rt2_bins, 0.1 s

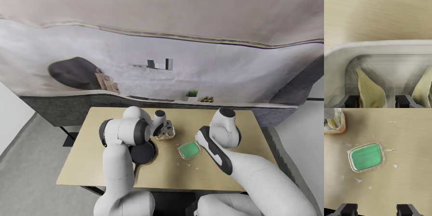R 341 -221 297, 2 2 -100, 15 -99 -1, 39. L 529 84 32, 0 -1 -100, 23 -97 1, 38. Camera -63 55 1083, 64 2 -77, 2 -100 -1

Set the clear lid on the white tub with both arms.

0 136 126 116 130 125 159 136 128 128 143 128 128 128 113
